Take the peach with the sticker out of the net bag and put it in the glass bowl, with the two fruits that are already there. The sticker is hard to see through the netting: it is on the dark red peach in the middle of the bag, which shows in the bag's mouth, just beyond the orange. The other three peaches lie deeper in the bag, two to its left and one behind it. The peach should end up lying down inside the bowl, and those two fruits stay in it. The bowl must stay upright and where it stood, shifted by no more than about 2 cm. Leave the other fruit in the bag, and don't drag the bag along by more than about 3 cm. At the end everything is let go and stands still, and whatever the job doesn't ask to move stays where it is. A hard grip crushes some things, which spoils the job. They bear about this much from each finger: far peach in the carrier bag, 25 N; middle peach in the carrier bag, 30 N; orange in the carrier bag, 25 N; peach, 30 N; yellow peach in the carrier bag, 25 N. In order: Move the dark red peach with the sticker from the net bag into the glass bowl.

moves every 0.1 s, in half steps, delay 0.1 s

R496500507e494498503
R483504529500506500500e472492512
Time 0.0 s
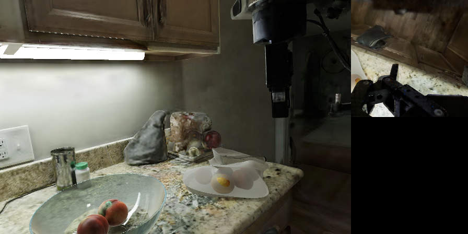C509 R543516339505600498453501412089e642429282

R465508563499512502500e442484528
R445516609501518503500e404478548
R429528656499526502500e367476575
R421546693499530502500e341482604
R422570726497534501500e324496633
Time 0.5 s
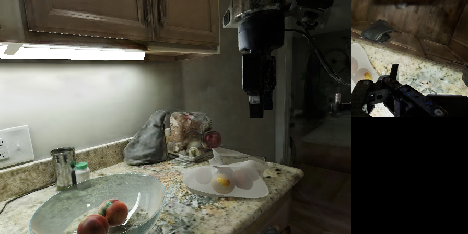C509 R538519353503600499445501417089e633427287

R433594748497536501500e323514658
R449574686497526501500e368518626
R463588692497526501500e377536634
R476596697499526502500e391552638
R494610715501528503500e403566649
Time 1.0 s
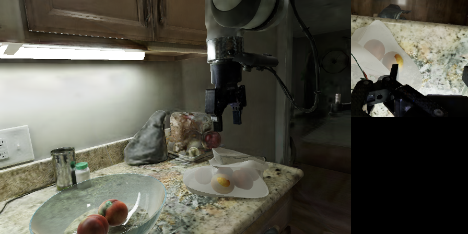C509 R531534390502600499429501430089e609429309

R512624716501530503500e415580656
R518626694500526504500e433584646
R515608655500520504500e448578623
R502574608500512504500e467560587
R487534562500504504500e481538552
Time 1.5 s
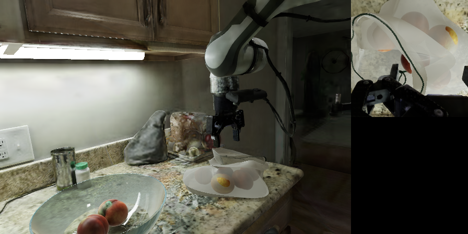C509 R539556424502600500417502444089e597440331

R477506531
R476490514
R480486507
R487488506
R490492506
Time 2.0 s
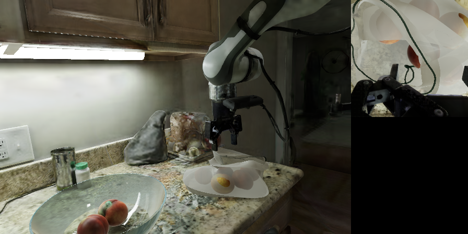C509 R538560429502600500417502445089e594444336

R494494503
R496498502
hold
hold
hold
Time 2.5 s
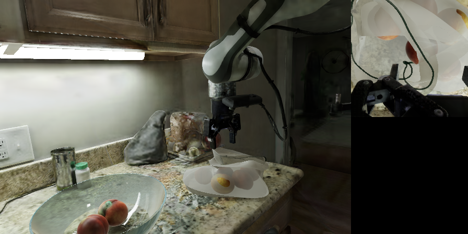C509 R536558430500600500417500444089e595444337

hold
hold
hold
hold
hold
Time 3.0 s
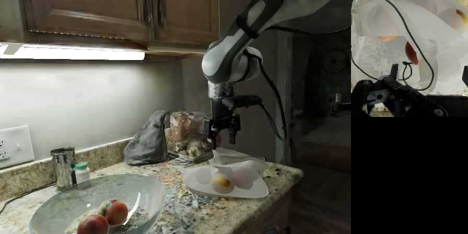C509 R536559430500600500417500444089e594444337

hold
R499528502500500500492
R497558505500500500492
R496560507500500500494
R494578510
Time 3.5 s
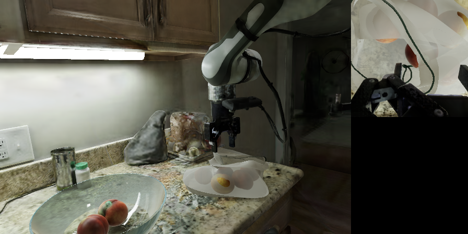C509 R537562429501600498417500444080e594445338

R493586512
R491564511505500503500
R491566511505500503500
R492566509507500504500
R491564511507500504500
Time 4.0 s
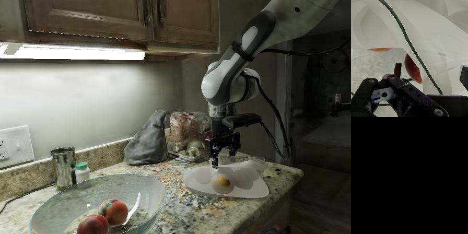C509 R537576429502600497417500444081e591451343

R492562509505500503500
R495552509505500503500
R495540509505500503500
R493524508507500504500
R493514508507500504500
